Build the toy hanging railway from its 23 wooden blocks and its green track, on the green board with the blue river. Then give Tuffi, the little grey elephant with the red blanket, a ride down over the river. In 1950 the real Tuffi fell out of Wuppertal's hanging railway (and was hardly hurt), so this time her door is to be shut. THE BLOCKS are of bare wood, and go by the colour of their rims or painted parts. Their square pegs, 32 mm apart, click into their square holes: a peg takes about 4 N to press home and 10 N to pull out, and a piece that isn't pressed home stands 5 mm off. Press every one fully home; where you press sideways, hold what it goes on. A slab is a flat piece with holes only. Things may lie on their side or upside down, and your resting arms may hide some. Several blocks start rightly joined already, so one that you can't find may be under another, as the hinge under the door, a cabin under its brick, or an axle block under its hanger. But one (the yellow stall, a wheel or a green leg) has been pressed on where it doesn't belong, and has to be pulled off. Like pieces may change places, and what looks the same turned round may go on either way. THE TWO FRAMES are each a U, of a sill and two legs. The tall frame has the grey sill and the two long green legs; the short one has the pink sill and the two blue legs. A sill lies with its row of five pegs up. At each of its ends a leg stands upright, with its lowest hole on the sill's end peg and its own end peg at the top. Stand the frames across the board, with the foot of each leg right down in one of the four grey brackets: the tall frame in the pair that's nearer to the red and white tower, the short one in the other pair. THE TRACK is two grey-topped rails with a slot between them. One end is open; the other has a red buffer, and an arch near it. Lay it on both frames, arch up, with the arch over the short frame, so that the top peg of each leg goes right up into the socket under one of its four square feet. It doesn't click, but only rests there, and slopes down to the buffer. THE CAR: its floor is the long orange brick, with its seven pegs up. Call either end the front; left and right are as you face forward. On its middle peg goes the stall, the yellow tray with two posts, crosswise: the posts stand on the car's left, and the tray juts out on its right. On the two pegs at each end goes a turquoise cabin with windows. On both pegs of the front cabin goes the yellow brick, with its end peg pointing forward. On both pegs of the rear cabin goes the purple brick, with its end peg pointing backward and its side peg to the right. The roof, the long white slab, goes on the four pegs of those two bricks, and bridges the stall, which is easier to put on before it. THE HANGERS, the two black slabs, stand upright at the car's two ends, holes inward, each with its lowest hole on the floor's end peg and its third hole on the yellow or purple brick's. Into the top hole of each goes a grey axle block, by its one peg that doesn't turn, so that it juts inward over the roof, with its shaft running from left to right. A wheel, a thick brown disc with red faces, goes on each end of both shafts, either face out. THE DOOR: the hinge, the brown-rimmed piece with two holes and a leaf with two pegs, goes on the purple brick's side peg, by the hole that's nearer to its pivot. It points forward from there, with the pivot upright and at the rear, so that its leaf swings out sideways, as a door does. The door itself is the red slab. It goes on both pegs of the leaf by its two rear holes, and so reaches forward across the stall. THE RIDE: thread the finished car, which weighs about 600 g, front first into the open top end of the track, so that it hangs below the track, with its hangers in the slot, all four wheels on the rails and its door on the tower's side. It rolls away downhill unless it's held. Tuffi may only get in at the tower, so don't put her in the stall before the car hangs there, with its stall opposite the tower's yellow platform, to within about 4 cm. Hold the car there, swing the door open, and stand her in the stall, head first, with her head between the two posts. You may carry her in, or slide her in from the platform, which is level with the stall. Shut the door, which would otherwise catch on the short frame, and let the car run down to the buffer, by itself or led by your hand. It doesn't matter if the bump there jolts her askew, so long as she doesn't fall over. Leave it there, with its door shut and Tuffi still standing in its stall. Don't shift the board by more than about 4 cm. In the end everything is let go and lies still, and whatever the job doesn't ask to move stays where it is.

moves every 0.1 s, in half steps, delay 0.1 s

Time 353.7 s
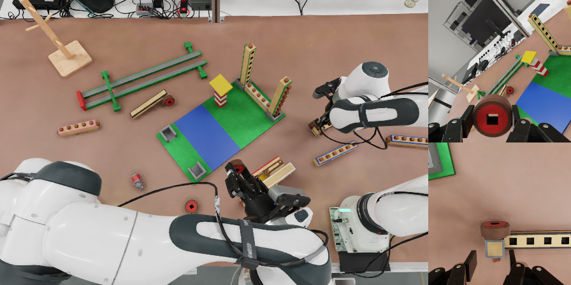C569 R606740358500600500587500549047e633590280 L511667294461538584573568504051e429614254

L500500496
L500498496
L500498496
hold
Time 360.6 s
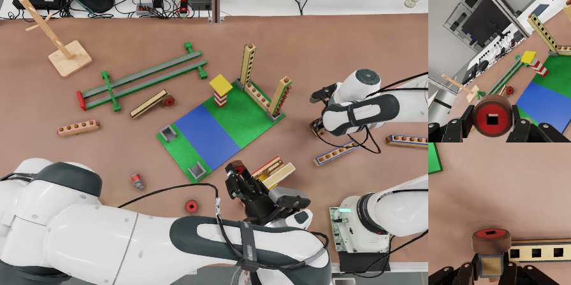C569 R607749358500600499588501547032e628592290 L511667294461537584573568503051e429614254

R498466500
R500476500
R500486500
R500492500
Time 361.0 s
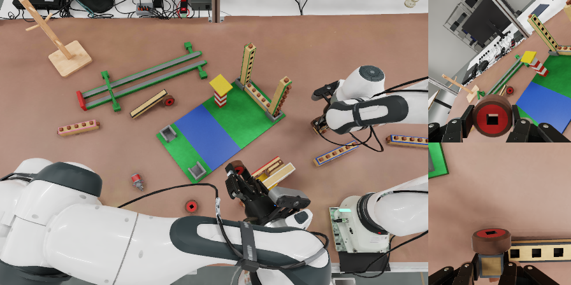C569 R607745358499600500588501547032e630591286 L511667294461537584573568504051e429614254

hold
hold
R498498504
R498498504
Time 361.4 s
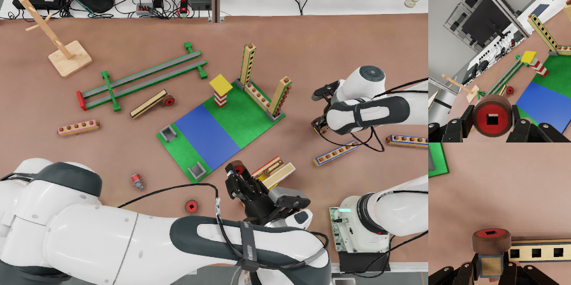C569 R607745358500600500588500547032e631591285 L511667294461537584573568504051e429614254

R500498504
R500498504
R500498504
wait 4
R496482500 L500500500498502502490
R492466498 L502500502
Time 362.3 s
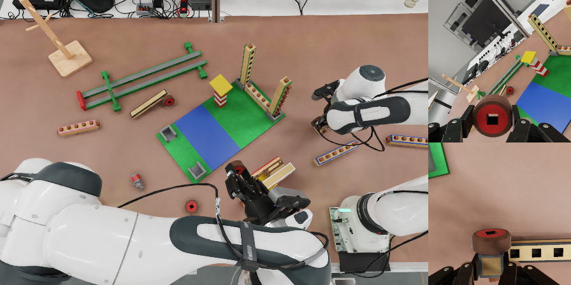C569 R607744358500600500588500547032e631590284 L511667294461537584573568504051e429614254

R470448488498504504490 L502498502496504504490
R450438477496506506490 L502498502496504506490
R450448477498506506490 L502498502496504506490
R436450471496508508490 L502498502496504508490
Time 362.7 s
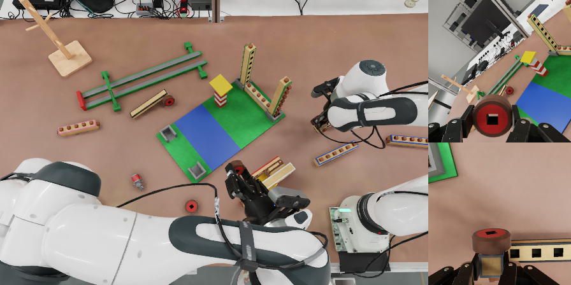C569 R604738357500600498589501546032e633590279 L511667294461538584573569503051e428614254

R424454465496510512490 L504500502496506508490
R412454459494512514490 L504500502496506508490
R426466467494508512490 L502498502496504506490
R424464465494508512490 L500498500498502506490
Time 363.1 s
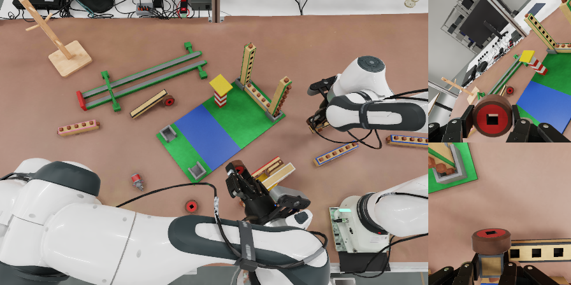C569 R596731353497600497591504542032e635589271 L511667294462538584571571500051e428614254

R420462465492510514490 L500496498498502506490
R410456461492510516490 L500498496498504506490
R426466469494508514490 L500498496498502504490
R422464465494508514490 L500496496498502506490
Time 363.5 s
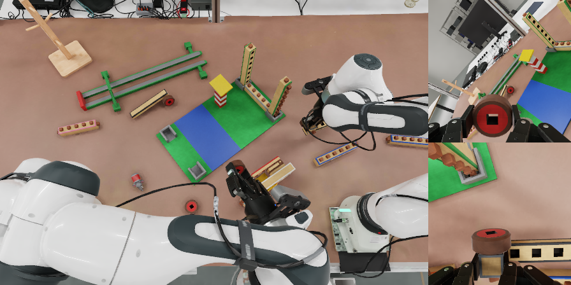C569 R587726349494600494592508539032e636590267 L511667294462538584569573498051e428614254

R418462461492510516490 L500496498498504506490
R408456457490510518490 L500496498498504508490
R424464467492508514490 L498496498498502506490
R422462465492508516490 L498496500498502506490
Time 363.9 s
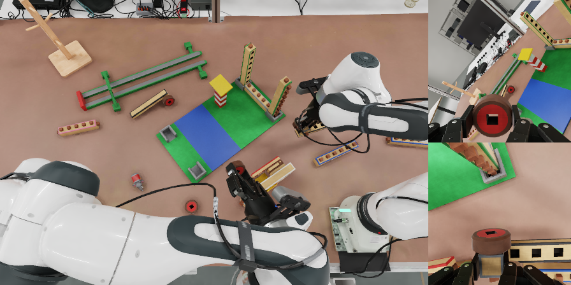C569 R578720344489599491593514535032e638590263 L511667293462539584566575496051e428613254

R418460463490510516490 L498496500498502506490
R408456457488510518490 L498496500498502508490
R424464465490508516490 L498496498500502506490
R420462465490506516490 L498498498500502506490
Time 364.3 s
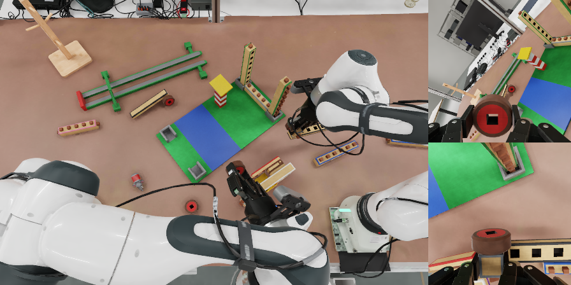C569 R569715340484598488593519530032e639590261 L511667293462539584564576494051e428613254

R416460463488508518490 L498498498500502508490
R406456457486508520490 L496498500498502510490
R422464465490506516490 L496498502500502508490
R422462463488506516490 L496498502500502508490
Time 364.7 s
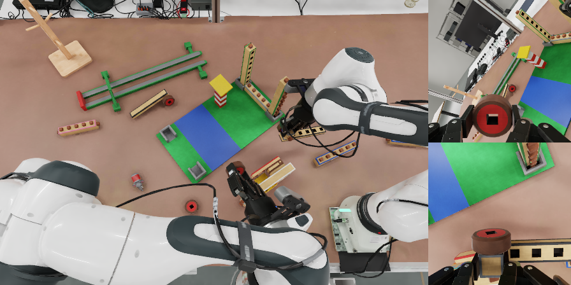C569 R560709335478596485593526527032e640590260 L511667293462539584562578492051e428613254

R418460461486508518490 L496498502500502508490
R408454457484508520490 L496498500500502508490
R422464467488506518490 L498496500500500506490
R420462465486506518490 L496496504500500506490
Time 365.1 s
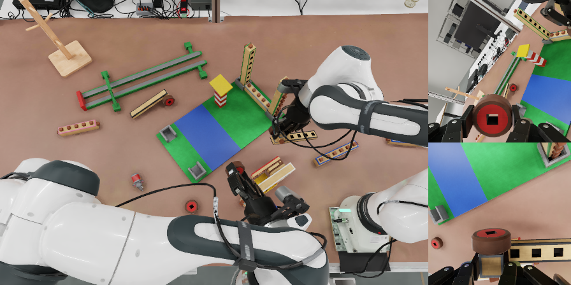C569 R551704330472594480592532523032e640591259 L511668293462539584559580490051e428613254

R416460463484506520490 L496498506
R406454459482506520490 L494500508500500506490
R422464469486504516490 L494500506
R418464469484504516490 L494500508
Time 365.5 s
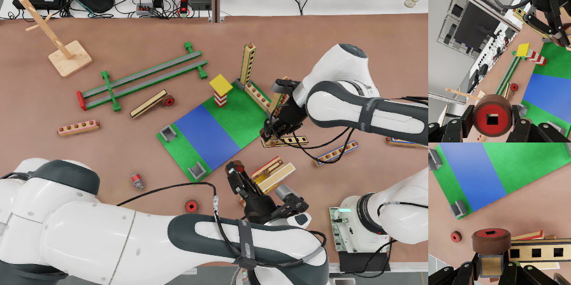C569 R542698325465591476590539519032e640591259 L511668294461539584557581489051e428613254

R414464467482504518490 L494502510
R404460463478504522490 L492502514
R418472473482504516490 L494500512
R414474475482502516490 L496502512
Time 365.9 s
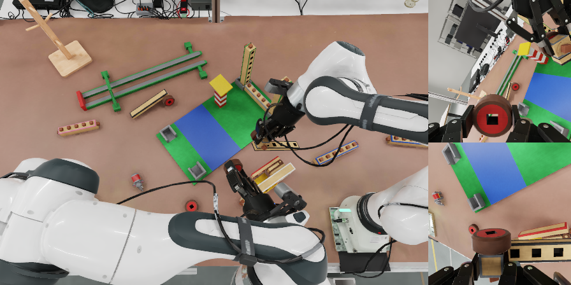C569 R533691320459586471587547516032e640591259 L510668295460538584556582489051e428613255

R406472475478502518490 L496504514
R394468471476500520490 L496504514
R412480481480500516490 L498504512
R408480485478498516490 L498504512
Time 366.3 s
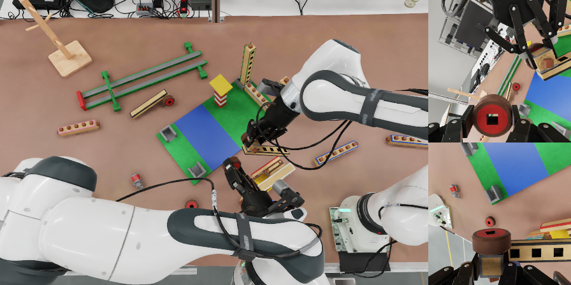C569 R524685315453581465583554512032e639590261 L509669297460538584555583489051e427612256

R408480485478498518490 L498504512
R406478485476498518490 L498504510
R420486493482498516490 L500502508
R426492497484498514490 L500502508
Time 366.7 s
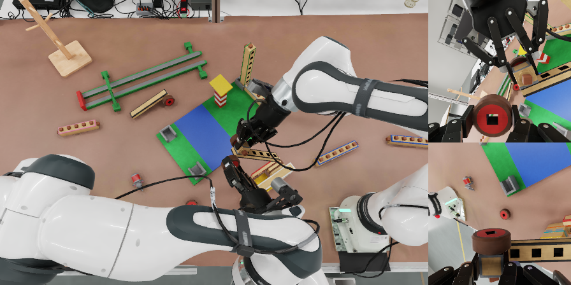C569 R516680311449575458580559508032e636590264 L508670298460538584555583489051e426612256

R432494499484496514490 L500502508
R434494499484496514490 L500502510
R438496501486496514490 L500502510
R444502505488498514490 L500500508
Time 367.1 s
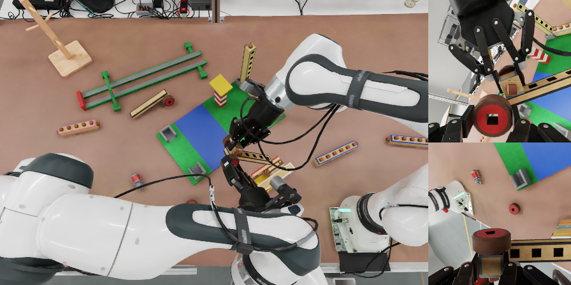C569 R511677309448571453578562506032e634590267 L508670299460538583555583488051e426611257

R448504505490500512490 L502500508
R450504505490500512490 L502502508
R450502505490498512490 L502502508
R450502505490498512490 L500502508
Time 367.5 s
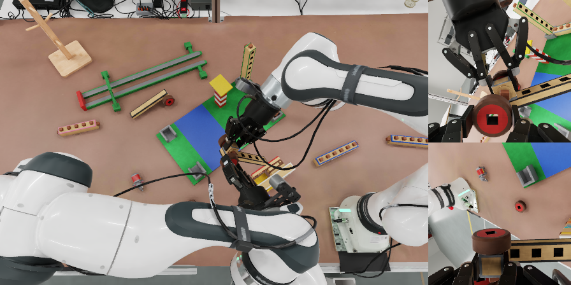C569 R508676309446568450577564505032e632589269 L507670300460538583555583488051e426611257

R450504505490498512490 L500502508
R454508508492500510490 L502500508
R460512510492500508490 L502500506
R464512510494502508490 L502500504
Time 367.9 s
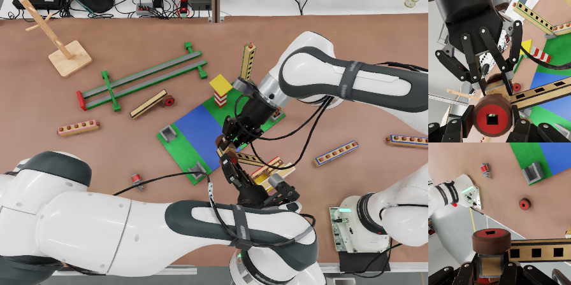C569 R506674308446566448575566505032e631589270 L507671300460538583554583488051e425610257

R466512510494502508490 L504500504
R466512510494502508490 L504498504
R466512510494502508490 L504498504
R470514512496502506490 L502498504
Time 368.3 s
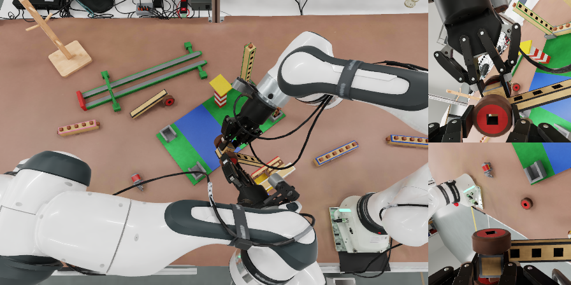C569 R504674308445565448574567504032e630590271 L507671300460538583555583488051e425610257

R478516512 L502498504
R486512512
R494506508
hold
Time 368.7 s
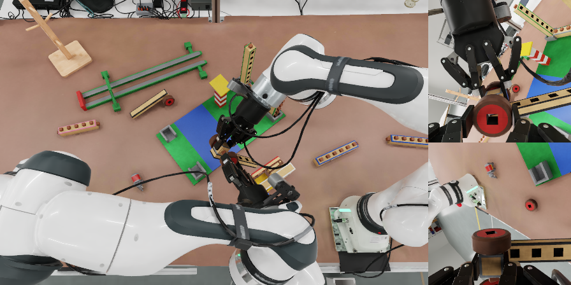C569 R501676309443563446573568502032e627590274 L507671301461538584556582489051e425610257

R504494500
R504492498
R506494496
R506496496
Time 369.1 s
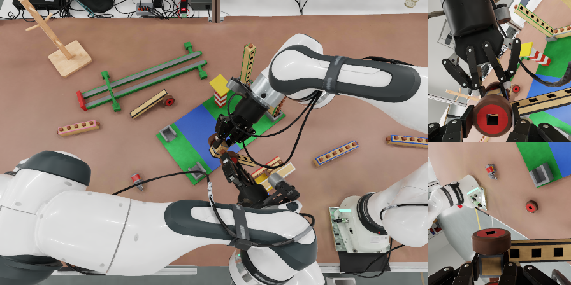C569 R500676310443563447573568502032e626590275 L507670301461538584556582489051e425610257

R508496496
R508496496
R508496496
R508498496
R508502496
R506504496
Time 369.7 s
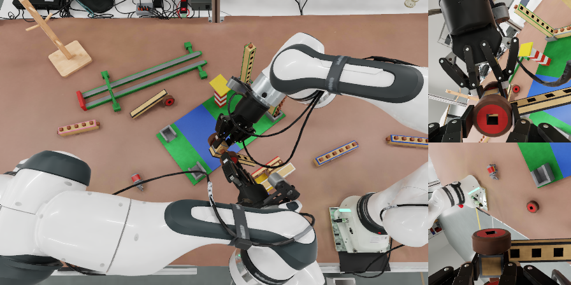C569 R500675310443563447573569503032e627590274 L507670301461538584556582489051e425610257

R506504498
R502504500
hold
hold
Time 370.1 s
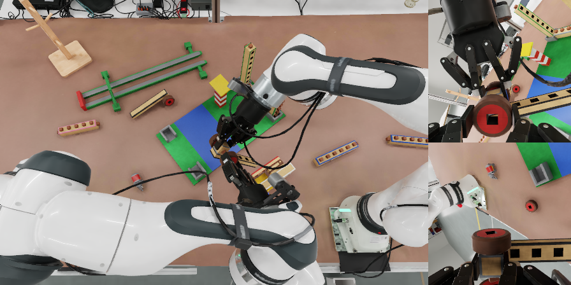C569 R501676309443563447573568503032e627590274 L507670301461538584556582489051e425610257

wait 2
L490506492
L484510486
L482510486
L480510484
L480510484
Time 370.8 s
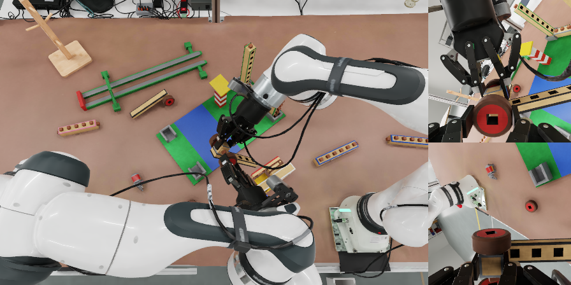C569 R501676309443563447573568502032e627590274 L506671300461537584555583489051e425610257

L478512484
L480512486
L480512486
L478514484
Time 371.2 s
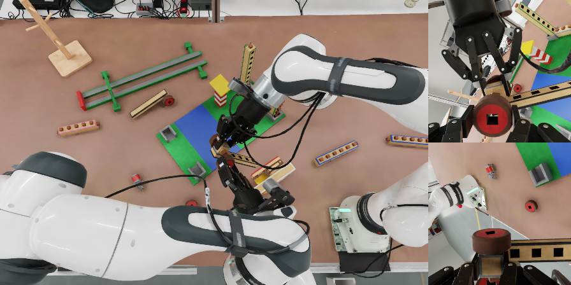C569 R501676309443563447573568502032e627590274 L505672299462536585555583490051e424609257

L480514484
L482512484494498498490
L484512486494496498490
L486510486494496498490
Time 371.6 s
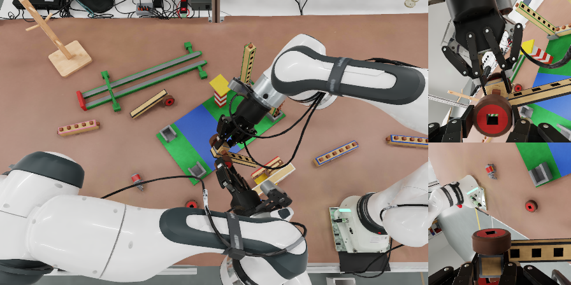C569 R501676309443563447573568502032e627590274 L503672299462535586555583490051e423608256

L488510488494496498490
L490510486494496498490
L492508490496496498490
L494506494
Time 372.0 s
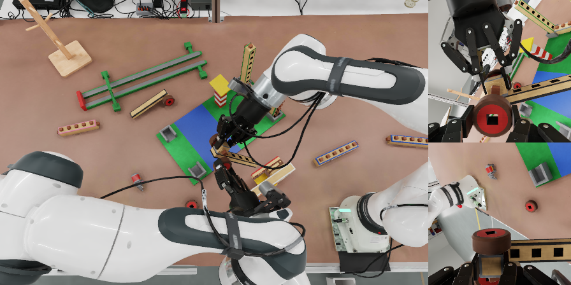C569 R501676309443563447573568502032e627590274 L503673297462536585555583490051e422608256

L496504498
hold
hold
hold
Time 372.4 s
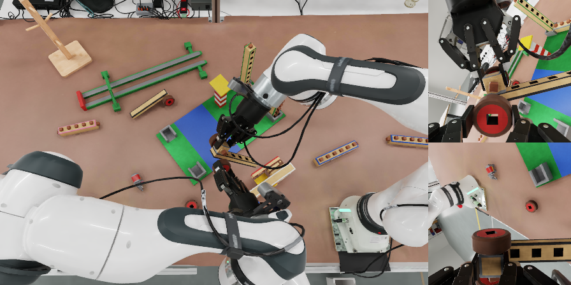C569 R501676309443563447573568502032e627590274 L502674297461538584556582489051e422608256

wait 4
L504496504500502504490
L508494508500504506490
L512490514498506508490
L516488516498508510490
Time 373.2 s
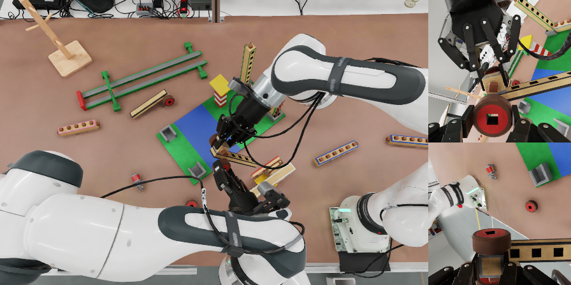C569 R501676309443563447573568502032e627590274 L502674297461538584556582489051e422608257

L522486520498510512490
L526484522498512512490
L528484518500512510490
L532482520500512510490
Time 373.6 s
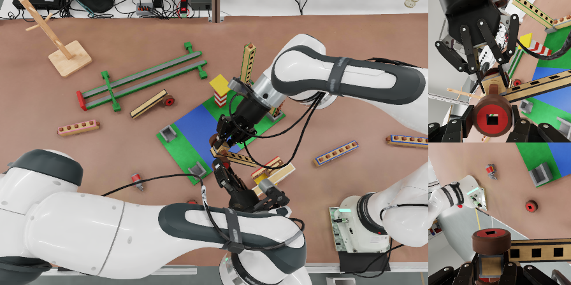C569 R501676309443563447573568502032e627590274 L502674298460538584553584487051e422608257

L534480520502512510490
L534480518502512508490
L532484518502510506490
L528488516502510506490
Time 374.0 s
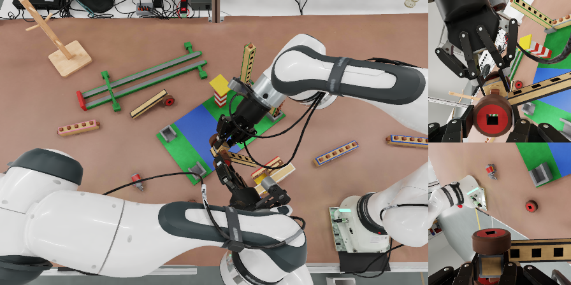C569 R501676309443563447573568502032e627590274 L503673300461537584550585486051e422608258

L526490516502510504490
L526490516502510504490
L524490516502508504490
L522490516504508504490
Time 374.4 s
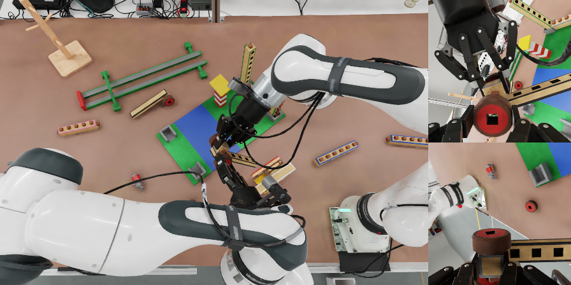C569 R501676309443563447573568502032e627590274 L503673300461537584550585485051e422608258

L522490514504508504490
L522490514504508504490
L522490512504510504490
L522490512504510504490
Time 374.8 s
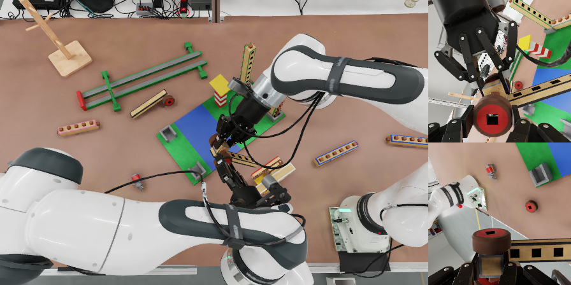C569 R501676310443563447573568502032e627590274 L503673301461537584550586485051e422608258

L520492510502508504490
L512496506
L508500504
L504502502
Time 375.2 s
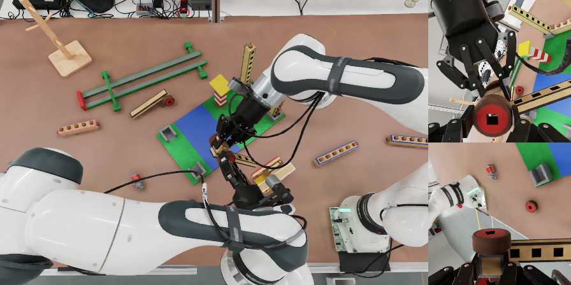C569 R501676310443563447573568502032e627590274 L506671302464536586548586484051e422608258

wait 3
L502504502
L502506502
L500506504
L500504506
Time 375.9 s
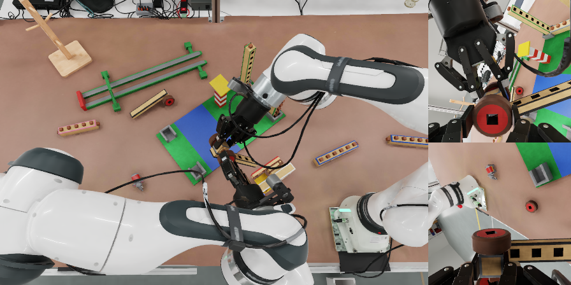C569 R501676310443563447573568502032e627590274 L506672303464536586547587484051e423608258

L498502506
L498502504
L496500502
hold
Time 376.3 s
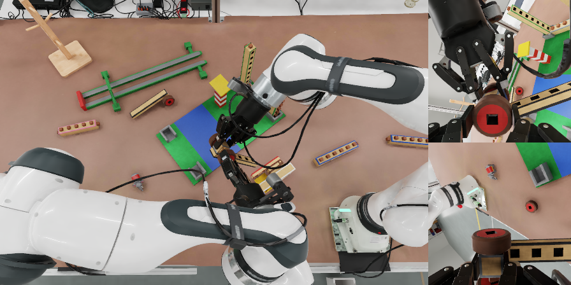C569 R501676310443563447573568502032e627590274 L506673304463535586547587484051e423608258

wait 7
L498498502500498500490
L498496502
L496498502
L496498502
L496498502
L496498502
L496498504
L496500504
L496500504
L496502504
L496502504
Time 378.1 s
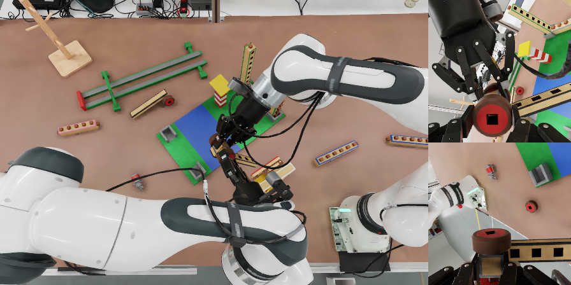C569 R501676310443563447573568502032e627590274 L505672304463535586547587484051e423608258

L496502504
L496502502
L496502504
L496504506
L494504508
L494504508
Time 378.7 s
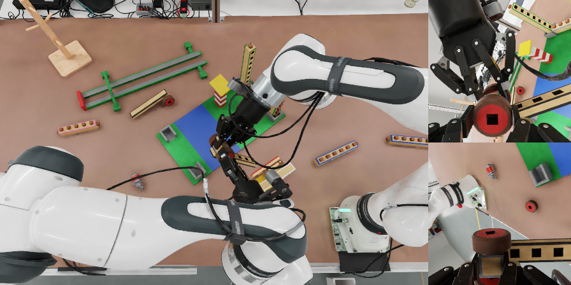C569 R501676309443563447573568502032e627590274 L505673305463535586547587485051e423608259

L494504508
L494504506
L494504506
L496504506
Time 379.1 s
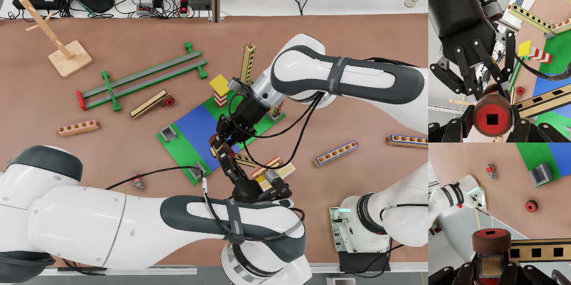C569 R501676309443563447573568502032e627590274 L505673305463536586547587484051e422608259

L496504506
L496502504
L496502502
hold
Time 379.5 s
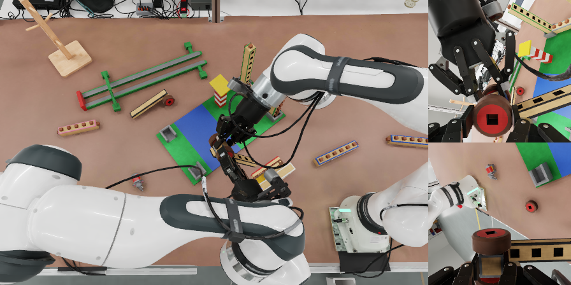C569 R501676310443563447573568502032e627590274 L505673306463535586547587484051e422608259

hold
L498502500
L498502502
R504496494 L496504506
R506496488 L494506510
R508494484 L492508514
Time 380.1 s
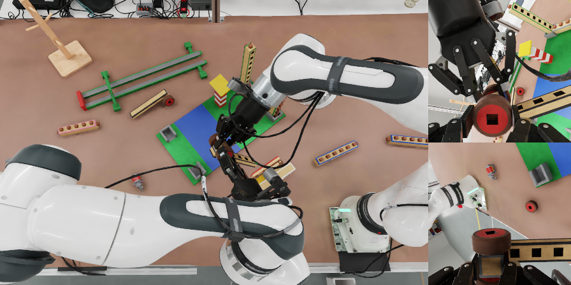C569 R501676310443563447573568502032e627590274 L505673306463535586547587484051e422607259

R510490478 L490510518
R512490476 L490510520
R512488472498498500490 L492510522
R512488470 L492510520500496502490
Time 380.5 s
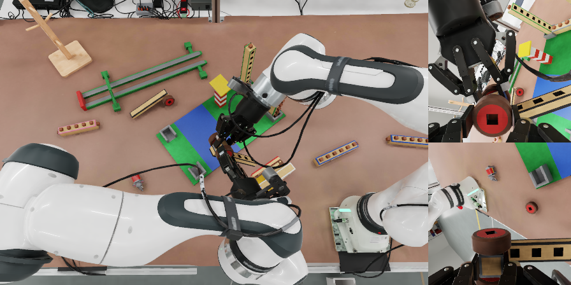C569 R501676310442563448573568502032e627590274 L504673307464536586547587484051e421607259

R514488470 L494512518500494502490
R514488468 L492512518498494502490
R514488468 L490512516496494500490
R514488468 L490510516
R514488468 L490508516498496500490
R514488468 L490510516
R512488468 L490510516
R510490472 L492508510
R508494478 L494506506
R508494480 L496504502
R506496486 L498502498
R504498490 L500500494
R502500492 L502500490
R502500496 L502498488
R502500496 L502498488
R502500496 L502498488
R500500496 L502498488
R500500496 L502498488
R500500496 L502498488
R502502496 L502500488
